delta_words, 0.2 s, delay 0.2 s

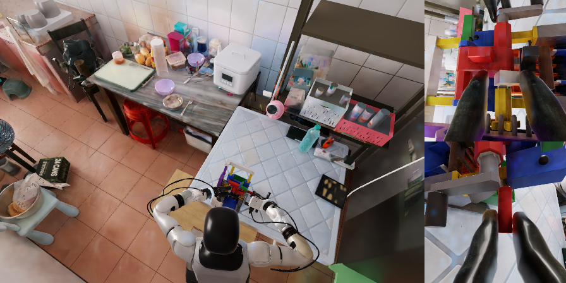R 230 1083 427, -44 47 76, 37 -68 63, 13. L 101 1062 436, 92 29 25, -20 92 -34, 30. Camera 1199, 1 82 57, 100 -2 0

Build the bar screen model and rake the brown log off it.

R right 0 close 13 L left 12 up 5 near 3 tipaway 0 open 1
